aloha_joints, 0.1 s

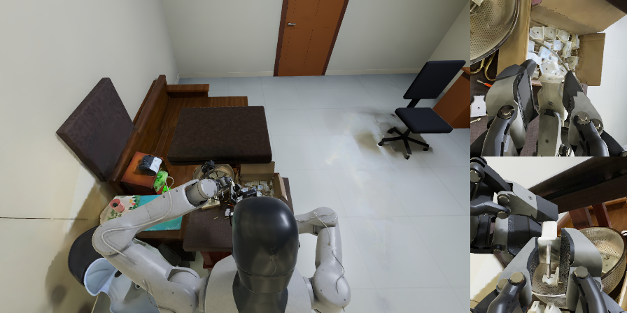R joints -1 -68 -15 -116 36 45 -69, 459 75 213, 86 41 30, 50 -76 -42, 18. L joints -55 -38 33 -118 -88 36 1, 485 96 229, 66 -43 -61, 6 -78 62, 23. Camera -107 54 1078, 66 1 -75, -1 -100 -2
[-0.968, -0.658, 0.571, -2.065, -1.533, 0.624, 0.025, 0.19, -0.025, -1.180, -0.258, -2.018, 0.633, 0.784, -1.208, 0.15]

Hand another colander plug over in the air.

[-0.968, -0.658, 0.571, -2.065, -1.533, 0.624, 0.025, 0.34, -0.025, -1.180, -0.258, -2.018, 0.633, 0.784, -1.208, 0.01]
